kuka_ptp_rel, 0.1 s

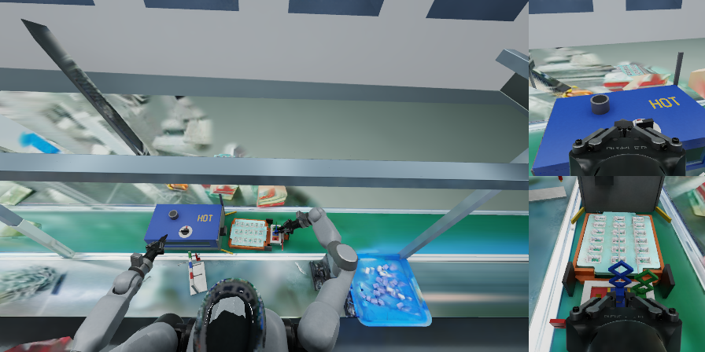R joints -3 58 -57 38 38 12 -67, 591 -169 69, 3 71 -70, 100 -5 0, 13. L joints -53 32 114 -113 -61 6 5, 469 442 239, 92 -15 -37, -17 -99 -1, 0. Camera -62 -48 1348, 66 -2 -75, 0 -100 3

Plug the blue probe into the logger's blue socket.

R: PTP_REL {A1 -0.19, A2 -0.23, A3 0.03, A4 0.40, A5 0.04, A6 -0.21, A7 0.61}
R: GRIP(0.0)
